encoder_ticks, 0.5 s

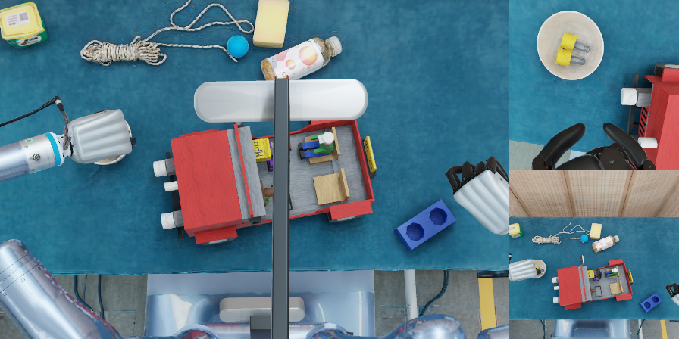R joints 15 -60 -5 -69 -118 101 -30, 319 -367 252, 46 16 -87, 36 86 35, 19, tips -29 100 108, -51 115 132, -53 87 95, -55 85 65, -70 83 53. L joints -60 -60 33 -65 111 86 -1, 391 282 204, 0 1 -100, 20 -98 -1, 18, tips 19 101 111, 44 113 136, 38 76 82, 48 75 63, 62 70 51. Camera 49 14 1346, 25 0 -97, 0 -100 0
2220,1365,1986,1264,709,3201,1711,19,-29,100,108,-51,115,132,-53,87,95,-55,85,65,-70,83,53,1369,1371,2425,1312,3308,3023,2033,18,19,101,111,44,113,136,38,76,82,48,75,63,62,70,51

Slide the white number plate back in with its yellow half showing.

2220,1365,1986,1264,709,3201,1711,24,-29,100,107,-50,114,132,-53,87,95,-55,85,65,-70,83,53,1388,1362,2428,1352,3313,3045,2015,23,19,102,111,44,112,136,38,76,82,48,75,63,62,70,51
